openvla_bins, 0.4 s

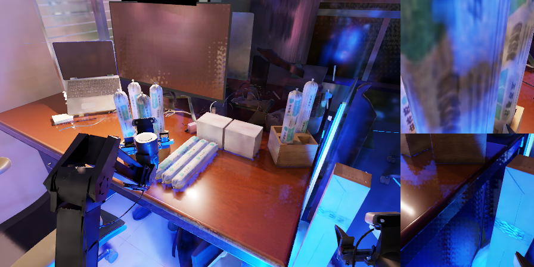R 385 237 569, -2 -30 95, 100 -1 2, 88. L -191 3 826, -23 -49 84, 97 -13 19, 72. Camera 588, -1 -85 -53

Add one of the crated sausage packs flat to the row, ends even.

128 128 128 128 128 128 255 128 128 128 129 126 129 94
